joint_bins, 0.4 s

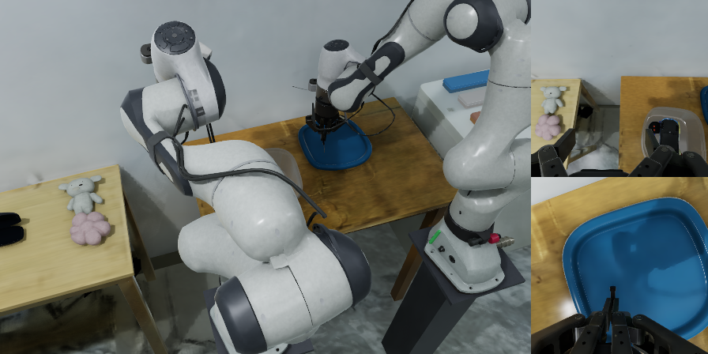R joints -10 24 31 -131 -22 149 56, 483 -100 56, -1 0 -100, -30 -95 1, 5. L joints 5 -65 6 -162 1 126 7, 354 361 413, 50 0 -87, 2 -100 1, 87. Camera -513 416 1164, 61 -19 -77, -30 -95 0

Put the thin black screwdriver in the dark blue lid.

134 135 120 129 122 135 133 1 128 128 128 128 128 128 128 255
